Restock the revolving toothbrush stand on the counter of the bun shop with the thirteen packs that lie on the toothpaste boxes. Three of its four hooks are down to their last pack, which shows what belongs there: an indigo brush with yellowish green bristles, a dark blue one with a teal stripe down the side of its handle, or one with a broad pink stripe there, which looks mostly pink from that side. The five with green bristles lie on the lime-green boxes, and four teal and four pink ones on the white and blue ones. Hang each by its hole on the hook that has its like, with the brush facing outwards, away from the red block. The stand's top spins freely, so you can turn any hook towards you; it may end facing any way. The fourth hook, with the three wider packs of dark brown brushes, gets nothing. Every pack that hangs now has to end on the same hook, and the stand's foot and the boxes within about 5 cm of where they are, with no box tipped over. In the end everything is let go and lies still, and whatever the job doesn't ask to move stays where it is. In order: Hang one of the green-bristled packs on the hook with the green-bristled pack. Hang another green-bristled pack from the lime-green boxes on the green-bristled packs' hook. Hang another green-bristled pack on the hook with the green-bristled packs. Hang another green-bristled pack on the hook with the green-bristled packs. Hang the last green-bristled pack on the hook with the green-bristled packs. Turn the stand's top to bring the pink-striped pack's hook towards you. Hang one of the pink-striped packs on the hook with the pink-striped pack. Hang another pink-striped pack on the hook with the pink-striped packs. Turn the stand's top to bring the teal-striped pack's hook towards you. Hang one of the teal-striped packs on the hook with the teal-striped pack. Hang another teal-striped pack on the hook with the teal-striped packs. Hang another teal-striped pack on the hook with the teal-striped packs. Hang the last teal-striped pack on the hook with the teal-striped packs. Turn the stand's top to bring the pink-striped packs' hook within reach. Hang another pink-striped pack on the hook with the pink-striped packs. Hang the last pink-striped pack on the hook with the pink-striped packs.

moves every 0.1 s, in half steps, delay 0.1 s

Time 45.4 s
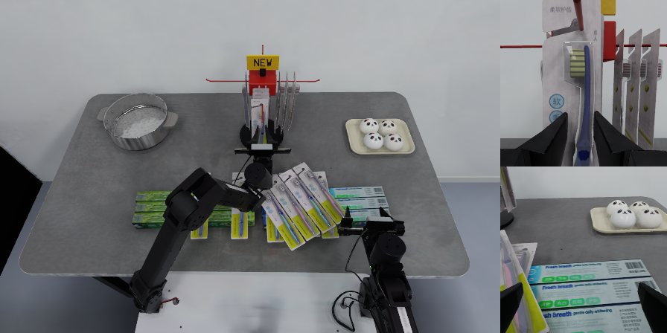C556 R579701352500525597600502499092 L504679414500480598600500500020

L506512502
L504510501
L502506501
hold
hold
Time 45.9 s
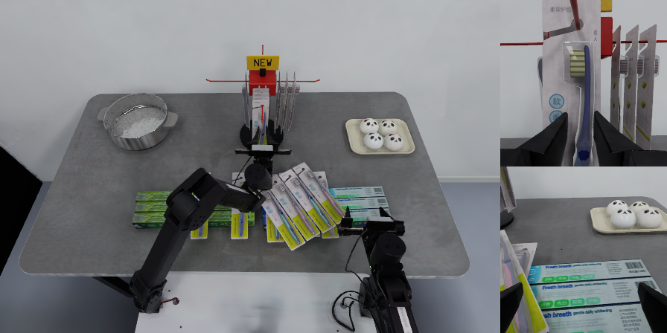C556 R579701352500525597600502499092 L505680415501480598600501499020

L500502500500500500514
L500502500500500500510
L500500500500500500507
hold
hold
hold
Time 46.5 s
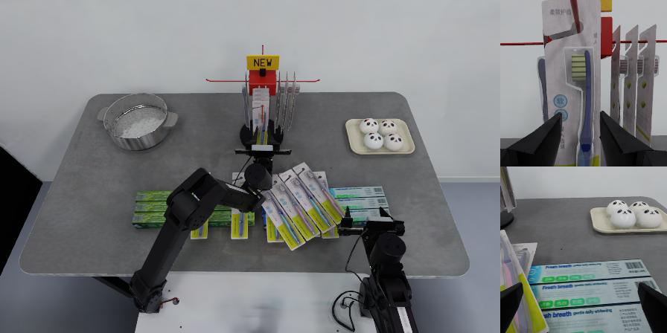C556 R579701352500525597600502499092 L505680415501480598600501499030

L497504471494498500500
L494506439489498500500
L496496440490500498500
L491500453480500496500
L481512462465496497500
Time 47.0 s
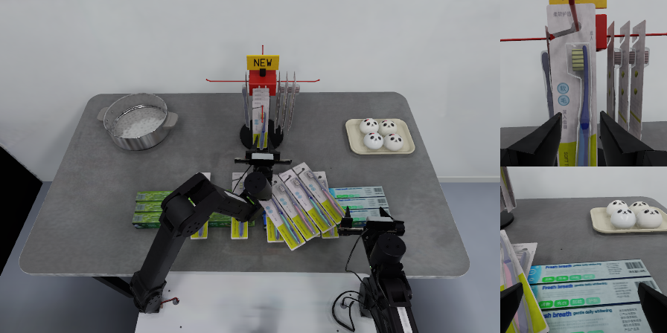C556 R579701352500525597600502499092 L504682406502487599600503498030

L482518458457496496500
L483526457456498497500
L481532456456496497500
L479530455454496497500
L479526455454496497500
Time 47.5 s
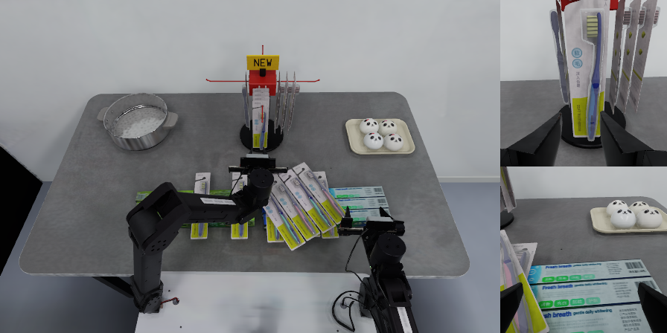C556 R579701352500525597600502499092 L501687396501520598600502499030

L479524455456496497500
L481526451455498499500
L479526451453498499500
L479522451454496497500
L479522451456496497500
